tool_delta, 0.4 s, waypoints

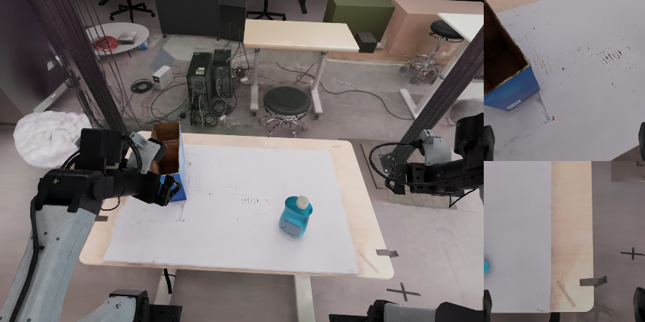R 419 493 349, 1 88 48, 100 1 -3, 98. L -191 510 362, 34 73 59, 90 -7 -43, 98. Camera 796, 2 77 64, 100 -2 0

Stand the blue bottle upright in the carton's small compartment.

L504625543449526539500
